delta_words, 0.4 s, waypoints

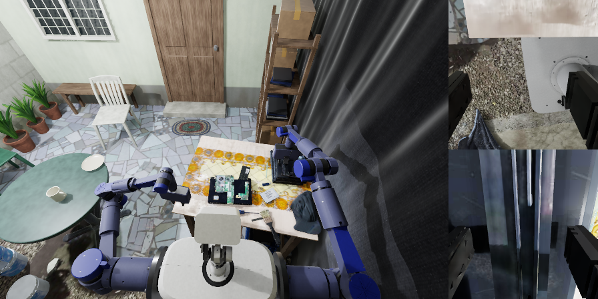R 369 983 766, 1 100 0, -99 1 11, 44. L -246 955 478, 0 100 0, 98 0 -21, 47. Camera 1096, 0 74 67, 100 0 0

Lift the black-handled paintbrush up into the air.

R up 13 near 1 tipaway 0 open 1 L right 0 tipaway 0 close 1
